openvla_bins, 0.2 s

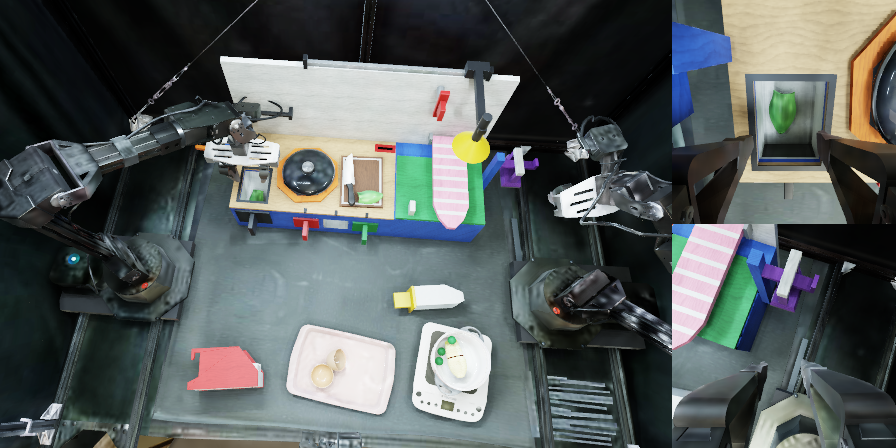R 425 -56 799, -15 -14 98, 97 -23 12, 25. L -194 -103 958, 0 38 93, 100 7 -2, 47. Camera 990, 1 -38 -93

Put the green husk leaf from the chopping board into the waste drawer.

128 128 128 128 128 128 109 158 126 116 134 151 164 203
